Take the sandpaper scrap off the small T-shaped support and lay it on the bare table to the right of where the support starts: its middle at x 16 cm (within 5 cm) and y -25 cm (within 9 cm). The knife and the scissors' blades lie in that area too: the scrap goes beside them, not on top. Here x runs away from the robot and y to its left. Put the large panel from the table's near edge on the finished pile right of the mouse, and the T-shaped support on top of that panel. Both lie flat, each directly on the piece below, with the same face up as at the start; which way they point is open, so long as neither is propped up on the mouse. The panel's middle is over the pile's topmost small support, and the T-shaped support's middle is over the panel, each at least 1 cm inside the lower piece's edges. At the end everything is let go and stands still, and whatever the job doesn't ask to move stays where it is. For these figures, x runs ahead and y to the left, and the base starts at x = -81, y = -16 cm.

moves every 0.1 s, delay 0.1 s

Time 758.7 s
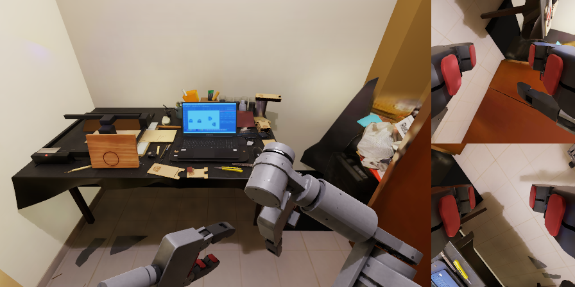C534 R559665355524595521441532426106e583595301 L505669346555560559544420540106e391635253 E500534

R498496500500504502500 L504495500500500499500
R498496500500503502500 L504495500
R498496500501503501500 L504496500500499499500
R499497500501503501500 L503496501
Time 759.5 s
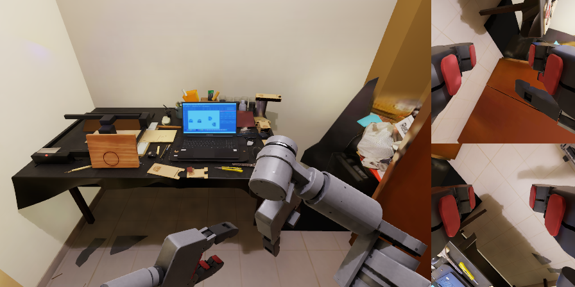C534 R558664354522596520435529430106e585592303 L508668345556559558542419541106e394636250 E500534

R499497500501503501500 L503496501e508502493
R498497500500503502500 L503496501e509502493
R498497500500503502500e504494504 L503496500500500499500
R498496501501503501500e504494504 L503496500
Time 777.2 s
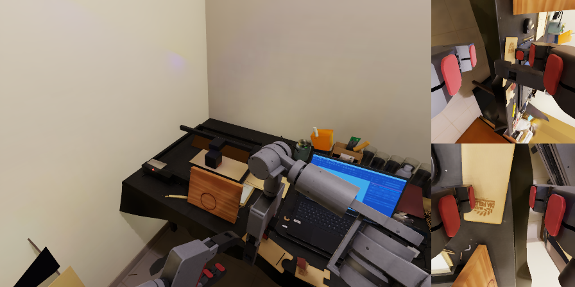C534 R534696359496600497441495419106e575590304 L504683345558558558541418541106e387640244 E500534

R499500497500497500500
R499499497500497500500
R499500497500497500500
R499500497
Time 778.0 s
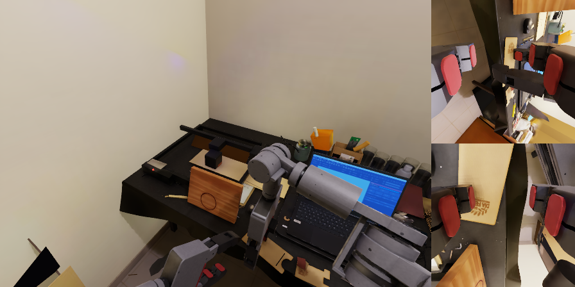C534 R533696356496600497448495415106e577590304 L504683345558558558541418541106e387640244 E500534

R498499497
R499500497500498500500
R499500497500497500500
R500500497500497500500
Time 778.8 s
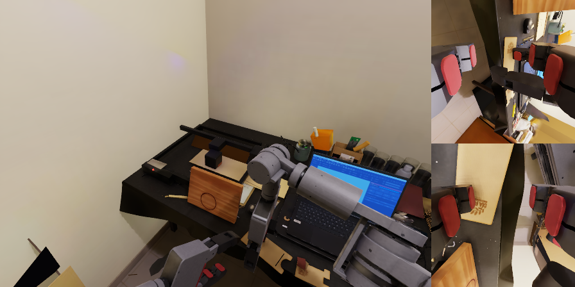C534 R532696355496600497452495412106e578591304 L504683345558558558541418541106e387640244 E500534

R500495500501500499500
R502490501502501499500
R503492503504503498500
R505497503506503496500
R506499504506503496500
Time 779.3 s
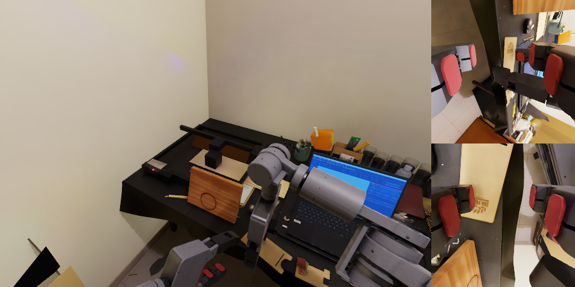C534 R533693355499600502450501413106e580593304 L504683345558558558541418541106e387640244 E500534

R506499504506504496500
R506499504506504496500
R506498504506503497500
R506500504505503497500
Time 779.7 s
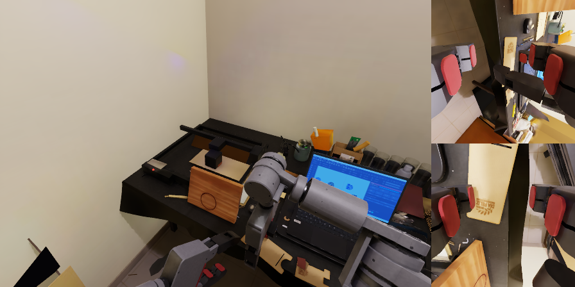C534 R535692357505599511446511417106e580596302 L504683345558558558541418541106e387640244 E500534

R506503504504502497500
R503502503503501498500
R503502503503501498500
R504502504503501498500
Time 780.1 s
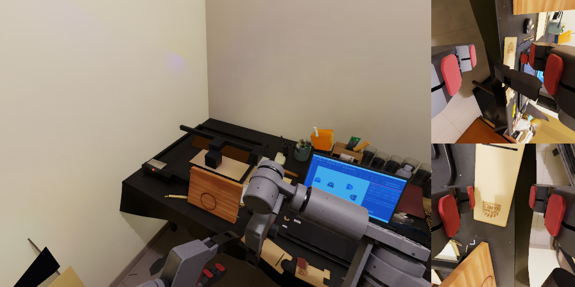C534 R537694358509598516444518419106e581598301 L504683345558558558541418541106e387640244 E500534

R503502504502501498500
R502501503502501499500
R502501502502501499500
R503502502502501499500
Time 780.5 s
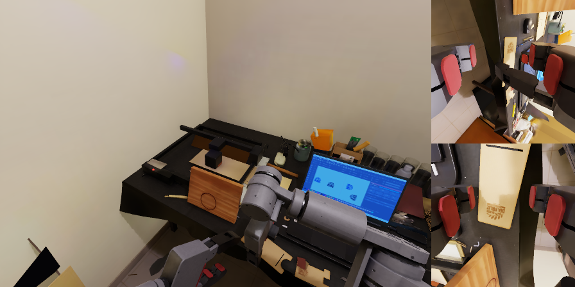C534 R538694359511598518443521420106e580600300 L504683345558558558541418541106e387640244 E500534

R502502503502501499500
R502502503502501499500
R501501503502501499500
R501501501
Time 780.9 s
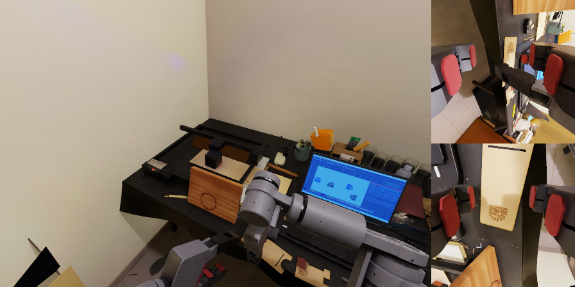C534 R540696360514597521442525422106e580600299 L504683345558558558541418541106e387640244 E500534

R501501501
R500503502
R501503502501500499500
R501503501
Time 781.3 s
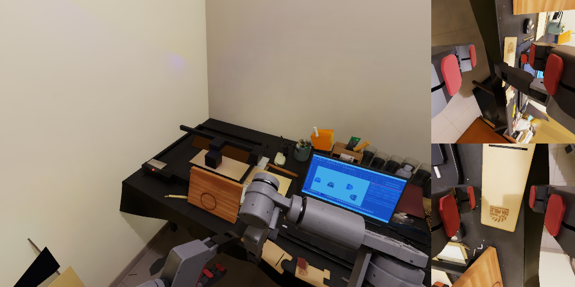C534 R541697361515597521442526422106e580601299 L504683345558558558541418541106e387640244 E500534

R500503501
R500502501
hold
hold
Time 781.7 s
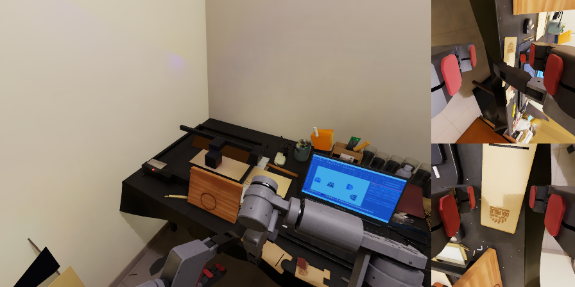C534 R540698361515597522442526422106e580601299 L504683345558558558541418541106e387640244 E500534

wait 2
R500504500
R500508500
R500507500
R500504500
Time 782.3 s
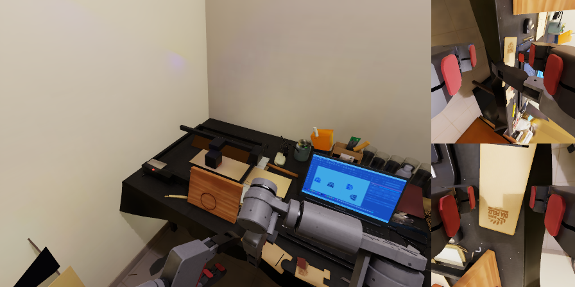C534 R540700361515597522442526423106e580602298 L504683345558558558541418541106e387640244 E500534

R500503501
R500503500
R499502499
R499502498
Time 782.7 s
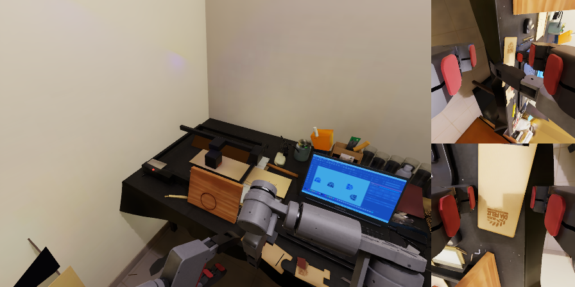C534 R540701361515597522442526423106e579603298 L504683345558558558541418541106e387640244 E500534

R497501497501499500500
R495500495
R496499495500498500500e500497502
R496499495e501496503
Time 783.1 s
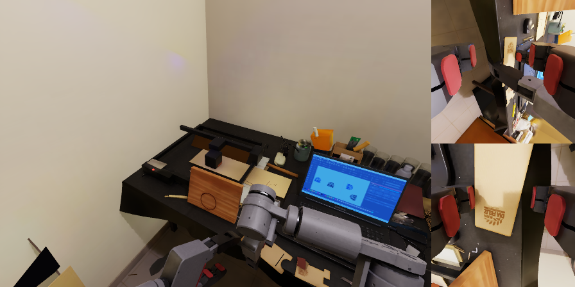C534 R538702360514596523444527422106e580603297 L504683345558558558541418541106e387640244 E500534

R495500495500498500500
R496500496500497500500
R496499497
R496500496500498499500
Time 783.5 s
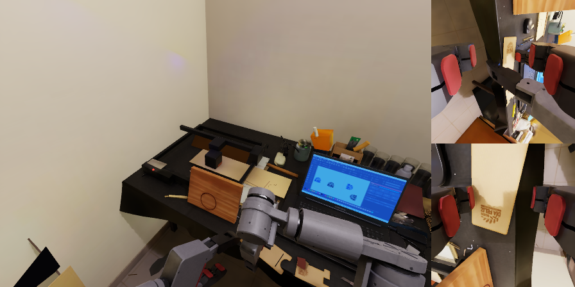C534 R537701359513596524446527420106e580603297 L504683345558558558541418541106e387640244 E500534

R498500497
R498500498500498500500
R497500497
R498500497499498500500
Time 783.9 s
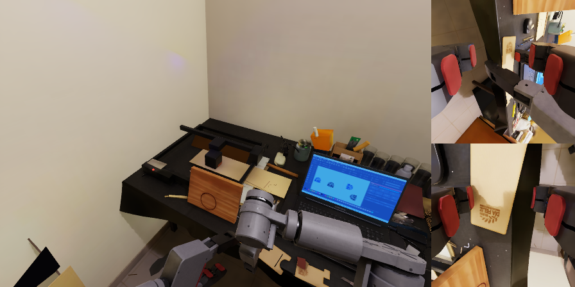C534 R535701358513596524448528419106e580604297 L504683345558558558541418541106e387640244 E500534

R498499497
R497499496500498500500
R497500497
R498500497500498500500
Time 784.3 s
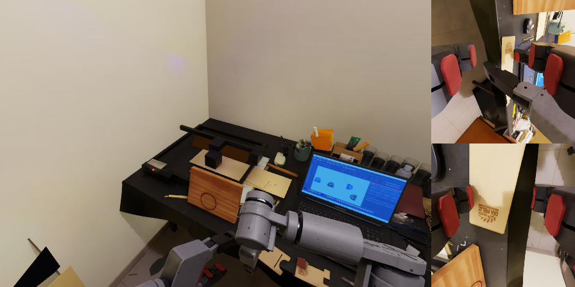C534 R534701356512596524450527418106e580604297 L504683345558558558541418541106e387640244 E500534

R498500497
R498500497500498500500
R498500497e503497503
R498500496500498500500e503497503
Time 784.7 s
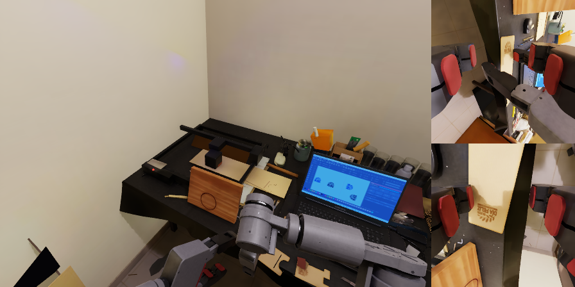C534 R533701355512596525453528416106e580604297 L504683345558558558541418541106e387640244 E500534

R498500496
R499500498
hold
hold
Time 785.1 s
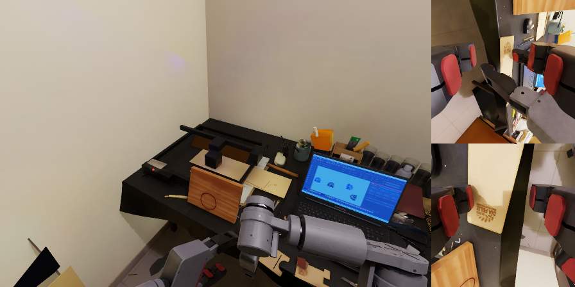C534 R533701354512596525454528416106e581603298 L504683345558558558541418541106e387640243 E500534

hold
R500495501 L497500502
R500490502 L494499504
R499493507 L492500505e504501489
R498496511500502500500 L491499506e506501487
R496497511 L491499505
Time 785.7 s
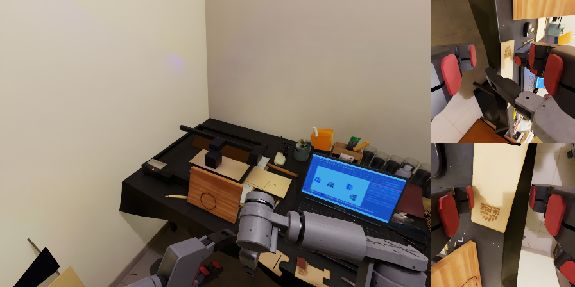C534 R534699357513596525453528416106e580602298 L500683348557558558541419541106e387640242 E500534

R496497508500501500500 L494500503
R497498507500502500500 L494499504
R497498508 L494499504e503500493
R497498508 L494499503e505500491
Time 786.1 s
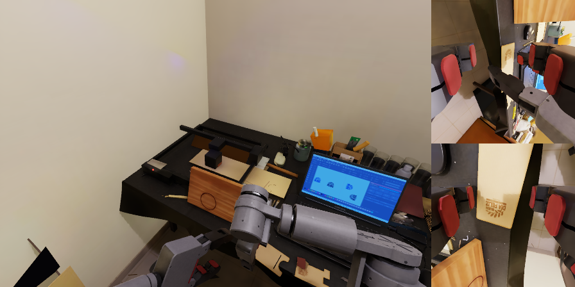C534 R532698360514596524451528417106e576599299 L497683350557558558541419541106e386640241 E500534

R497498507500501500500 L495500502
R498499506 L496500503
R498499505500501500500 L496500503
R498499504 L497499501
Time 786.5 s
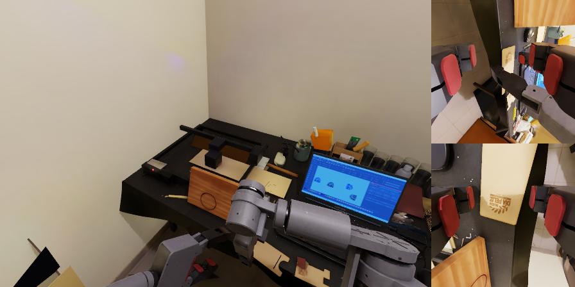C534 R532698363514596524450528418106e574597300 L496683350557558558541419541106e387640240 E500534

R498499504 L498499501e505500494
R498499504 Le506500493
R498499504500501500500 L498500501
R498499504 L498500501
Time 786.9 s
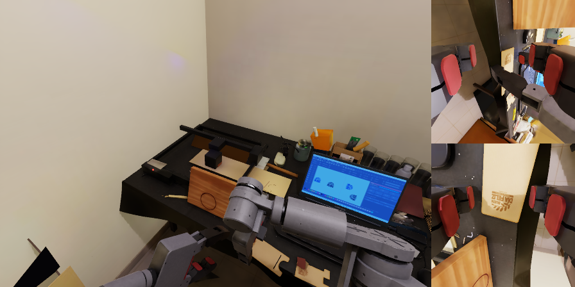C534 R531698364514596524449527419106e572596300 L495683351557558558541418541106e387640239 E500534

R498500503 L498499501
R498500504 L498499501
R498500504 L498499501
R498499502
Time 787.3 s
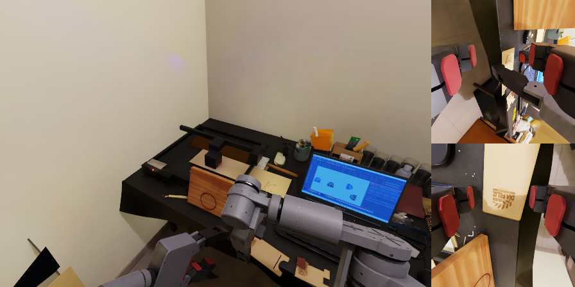C534 R530698366514596523448527419106e570595300 L495683351557558558541419541106e387640239 E500534

R498500502 Le505500495
R498501502 Le506500495
R497501503
R497501503
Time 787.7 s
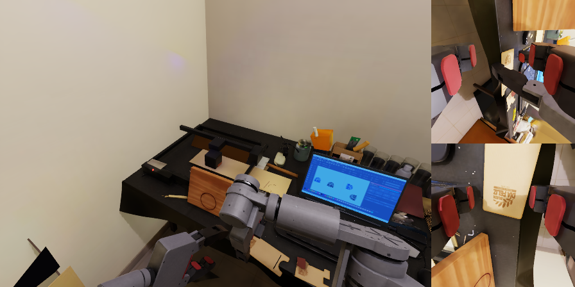C534 R529699366514596523448527419106e569594299 L494683352557558558541418541106e388640238 E500534

R498500503
R499500502
hold
hold
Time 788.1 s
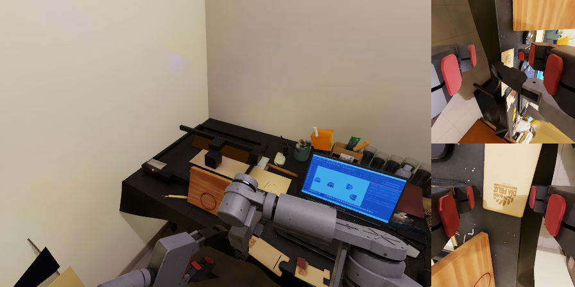C534 R529699367514596523448527419106e567593299 L494683351557558558541418541106e388640238 E500534

hold
hold
R499503498
R499507497
R499505499
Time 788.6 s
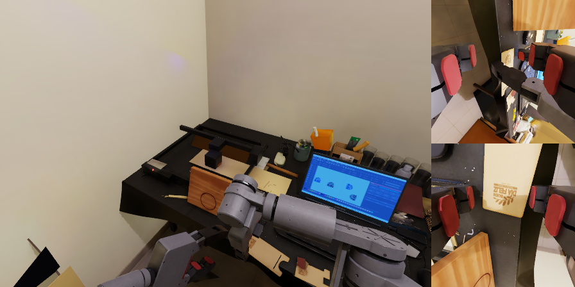C534 R529700367514596523449527418106e567594299 L494683351557558558541418541106e388640238 E500534

R499502500
R500502500
R500503499
R500503499
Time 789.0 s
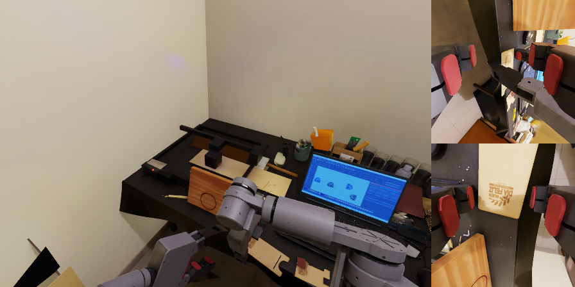C534 R528702366514596523449527418106e567594298 L494683351557558558541418541106e388640238 E500534

R499501498
R497501497
R497501496
R498500495e505499503
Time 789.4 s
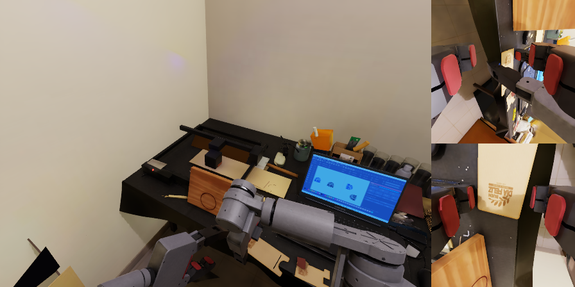C534 R528702366514596524448528419106e567595298 L494683351557558558541418541106e388640238 E500534

R498500495e506499503
R498500496500499501500
R498500497
R499500497
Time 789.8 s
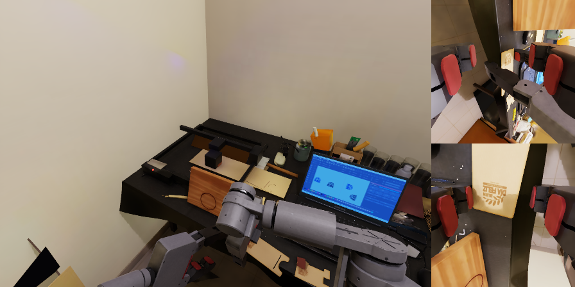C534 R526702364513596524450528418106e568595299 L494683351557558558541418541106e388640238 E500534

R499500497
R498500497
R498500496
R498500496500499500500
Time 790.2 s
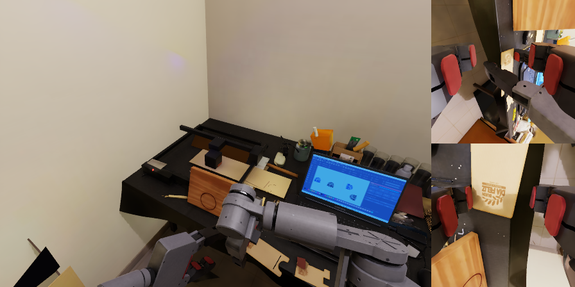C534 R525702363513596525449528418106e569595298 L494683351557558558541418541106e388640238 E500534

R499500497
R499500497
R498500496
R498500496
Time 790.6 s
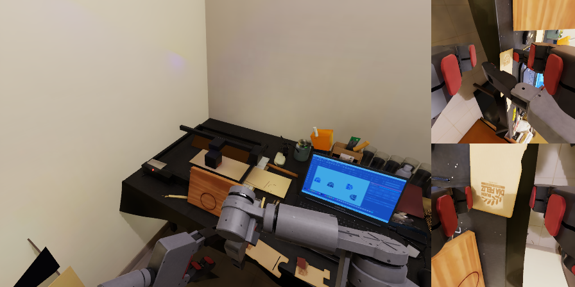C534 R524702362512596525450528418106e569596298 L494683351557558558541418541106e388640238 E500534

R499500497500499500500
R499500498
hold
hold
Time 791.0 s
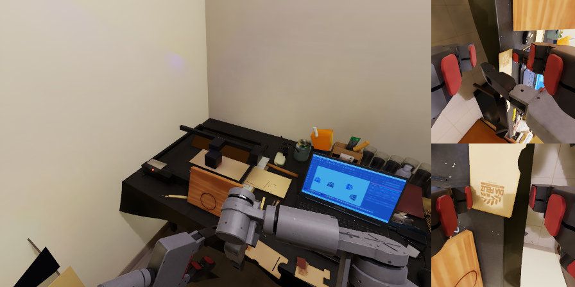C534 R524702361512596525451528418106e569596298 L494683351557558558541418541106e388640238 E500534

hold
R503496502
R505492504
R509493501500502499500 L505499503500499500500
R512495498501504499500 L510497505
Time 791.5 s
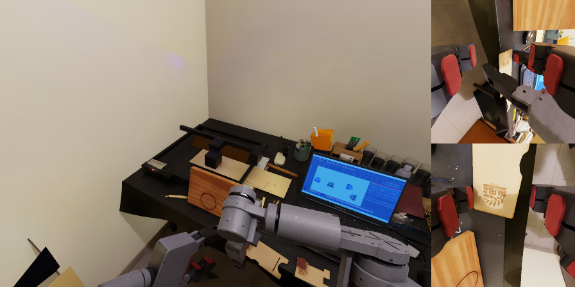C534 R526700361513596525451528417106e570596299 L495683352557558558541418541106e389640238 E500534

R510496498502504499500 L510496504500499499500
R509498498502503499500 L510497504500498499500e517500498
R508499497 L511497505e520500499
R508499496501502500500 L513495506500498500500
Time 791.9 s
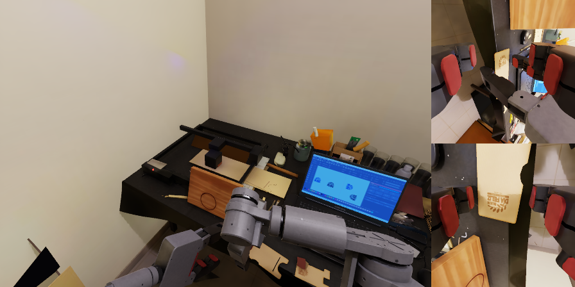C534 R529700359515596525448529420106e573598299 L500681353557557559539418542106e396641238 E500534

R509499496 L513495506
R508499496501502499500 L512496505e511499507
R507499497502502499500 L511497505500499500500
R507500496502502500500 L512496505500498500500
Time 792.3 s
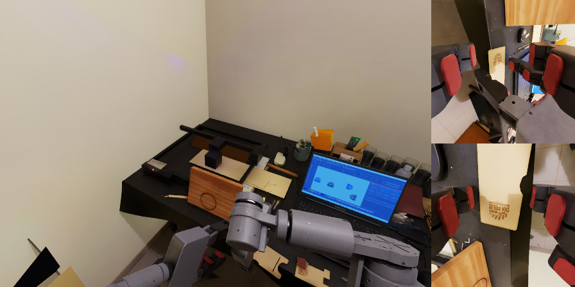C534 R532699357516595527445531422106e576600299 L505680356555558560539418543106e402640240 E500534

R508500495 L513496505
R509500496501502500500 L513496505500498499500e507498509
R508500496 L512496505e506498510
R508500495502502500500 L512496506500499500500
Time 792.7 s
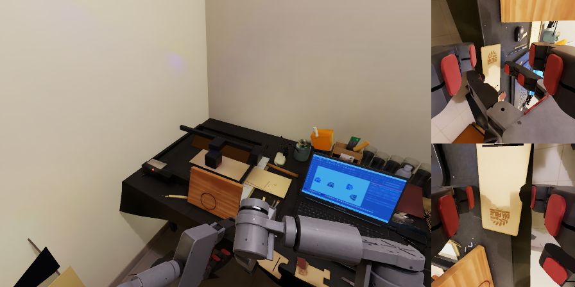C534 R536700355517595528444532424106e580602298 L510679357554558561537418544106e407639242 E500534

R507500496 L510497505
R506500497 L510499503500498500500
R505500498501501501500 L511501502
R505500498 L511500502e501499508
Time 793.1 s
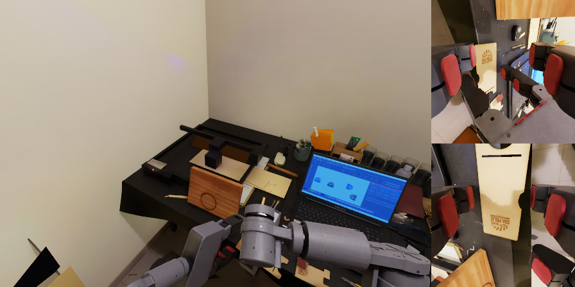C534 R538700353516594529442533426106e583605297 L515679359553558562537418545106e411639244 E500534

R505499498 L510500501e498499510
R504499498501501500500 L508500502501499500500
R503500498 L507500502
R502500500 L507500501
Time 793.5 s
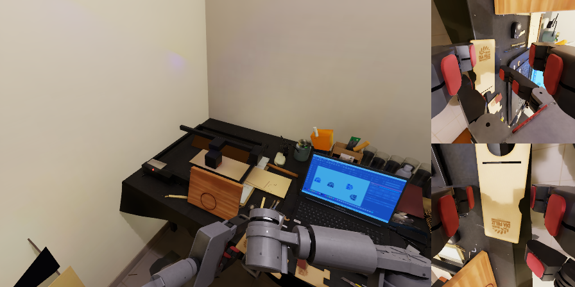C534 R540700352516594530441534426106e585606297 L518679360552557563536418544106e413638246 E500534

L506501501e500499507
L506500501e499499508
L505500501500499500500
L504501500
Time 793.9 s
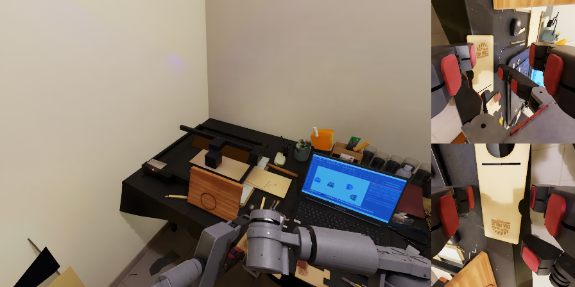C534 R540700352516594530441534426106e585606296 L521680360551558563536418545106e414638247 E500534

L504501500
L504501500e499499507
L504500501e499499507
L503500501
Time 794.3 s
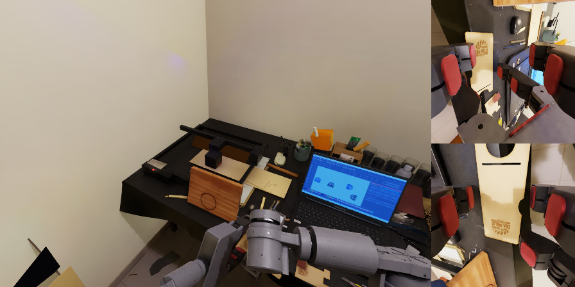C534 R540700352516594530441534427106e585606296 L523680360552557564536418545106e415637248 E500534

L503500500
L503501501
L503502501
L503502500
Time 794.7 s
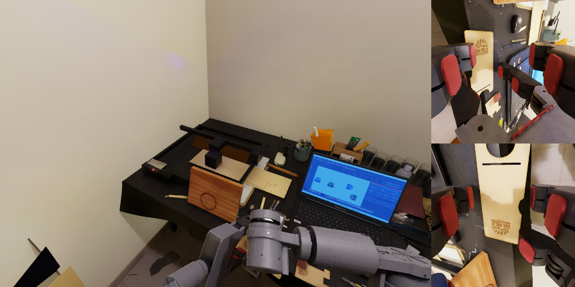C534 R540700352516594530441534427106e585606296 L524681360552558563536418545106e415637248 E500534

L502502500
L502502501500499500500
L502502501e498499505
Le496500506
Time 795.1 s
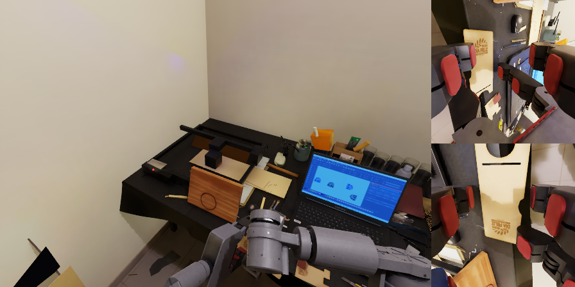C534 R540700352516594530441534427106e585606296 L525682360551557564535418545106e416637249 E500534

hold
hold
hold
R500499501 L500501501
R501498502 L501502502
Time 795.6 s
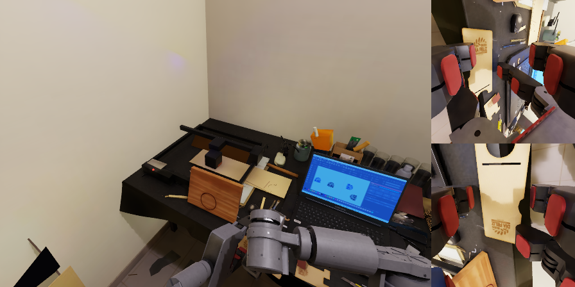C534 R540700352516594530441534427106e585606297 L525682360551557564536418545106e416637250 E500534

R501498502500501500500 L502502502
L501503501
L500503501
L500503500
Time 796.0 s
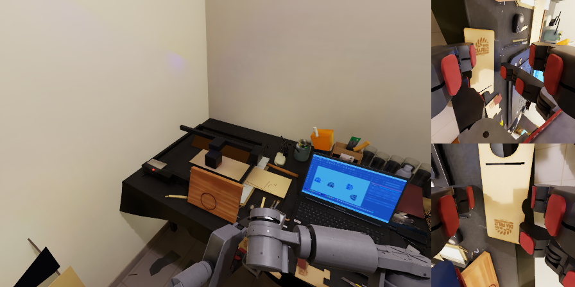C534 R541700353517594530441534427106e585606297 L526684361551558564536418545106e416637250 E500534

L500503500
L500503500
L499503501
hold
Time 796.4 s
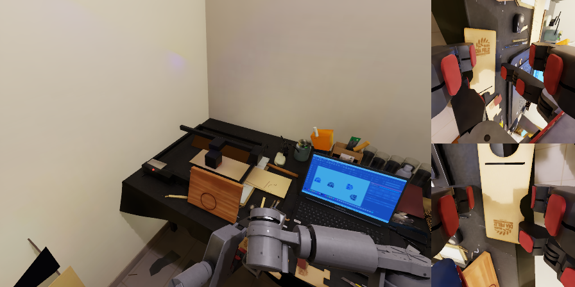C534 R541700353517594530441534427106e585606297 L526684361551557564535418545106e415637250 E500534

hold
hold
hold
R499500499501501500500 L501501500
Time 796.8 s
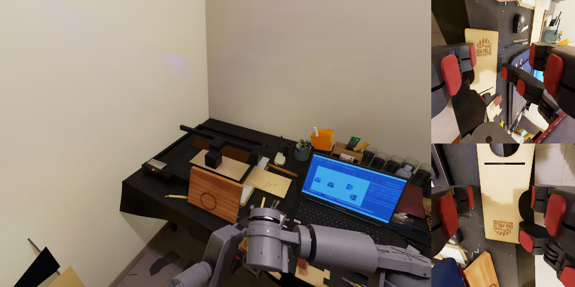C534 R541700353517594530441534427106e585606297 L526685361551557564535418545106e415637250 E500534

R498500499 L501501500
L500501501
L501501502
hold
